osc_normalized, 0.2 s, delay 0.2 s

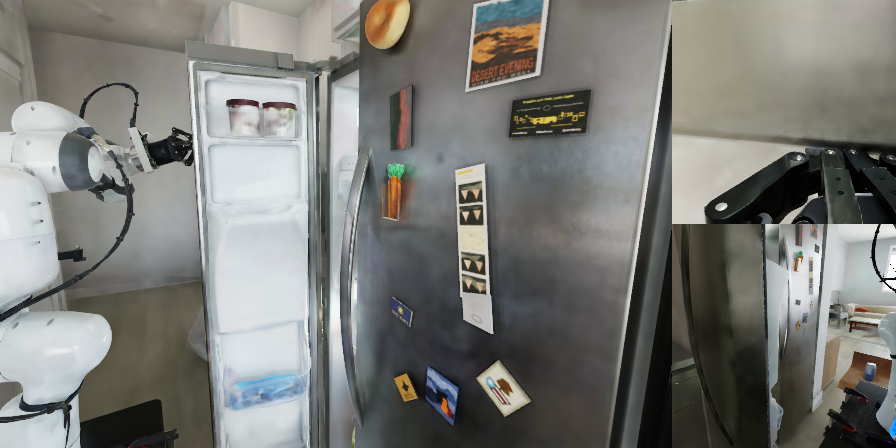R 383 426 1510, 84 -46 28, 26 -11 -96, 0. Camera 187 -719 1416, 51 84 -16, 85 -52 1

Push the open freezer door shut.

[-0.027, -0.119, 0.007, 0.020, 0.015, -0.015, 1.00]
